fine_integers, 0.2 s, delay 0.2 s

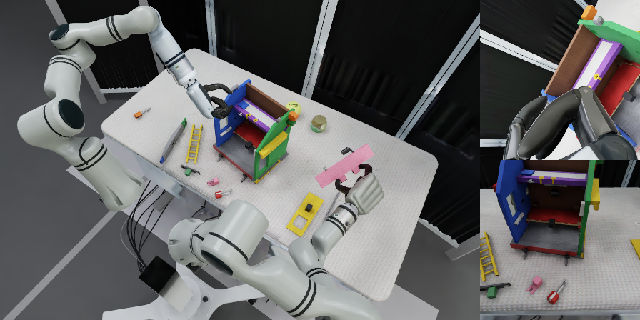R 433 -338 191, 58 75 -32, 80 -45 40, 63, tips -20 86 122, -33 139 136, -29 87 77, -41 86 60, -60 81 54. L 391 57 305, 87 -24 -42, -49 -40 -78, 31, tips 17 93 114, 42 118 138, 36 84 80, 48 85 63, 64 81 53. Camera -136 -338 976, 46 31 -83, 57 -82 0
43269,-33796,19113,-18423,-14710,-16369,6284,-2005,8601,12211,-3265,13855,13650,-2861,8682,7739,-4091,8618,6003,-5981,8075,5425,39105,5686,30547,-18766,14263,-13907,3116,1743,9288,11375,4171,11793,13833,3556,8448,8049,4849,8523,6324,6402,8084,5299

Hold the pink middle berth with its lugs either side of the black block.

40781,-30543,22433,-16529,-16010,-17460,1736,-2009,8587,12224,-3265,13842,13651,-2856,8684,7729,-4091,8618,6003,-5982,8075,5427,36380,2742,32538,-20781,14013,-13839,2865,1746,9284,11381,4171,11800,13835,3556,8448,8048,4849,8523,6323,6405,8082,5305
